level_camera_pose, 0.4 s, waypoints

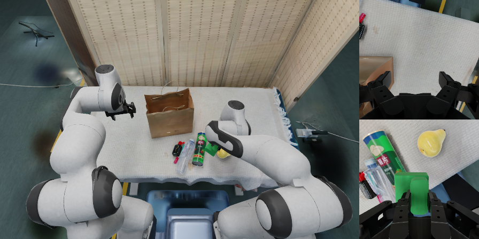R 210 999 483, -10 99 -10, 79 2 -61, 24. L -278 875 583, 0 100 -1, -98 -1 -18, 79. Camera 1205, 1 84 55, 100 -1 0
R552750371490599490579502439024 L430719396500600499402499482079

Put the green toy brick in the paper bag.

R535724392491599496591507459000
